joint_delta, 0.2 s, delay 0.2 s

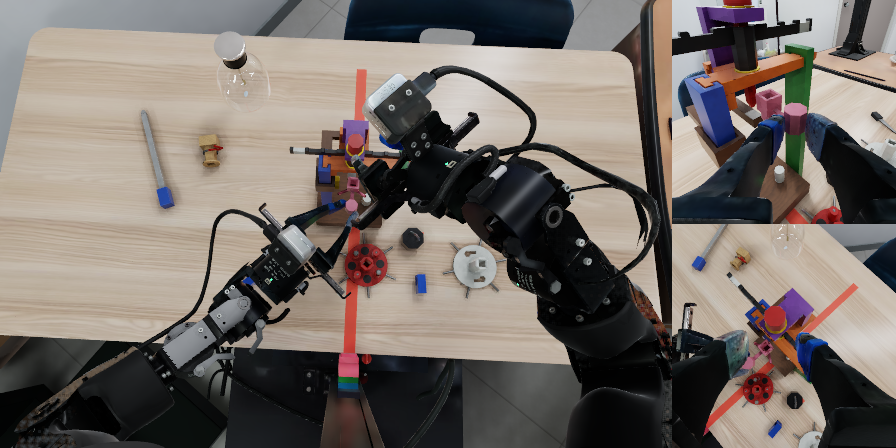R joints 42 30 -37 114 51 -6 -76, 332 -11 303, 50 52 -69, 72 -69 -1, 35. L joints -5 -38 53 91 -26 3 -25, 289 10 196, 73 -68 1, -68 -73 -3, 16. Camera 143 19 762, 22 1 -98, 6 -100 0

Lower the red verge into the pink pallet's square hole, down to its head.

R513505473488502490515499 L500500500500500500500484
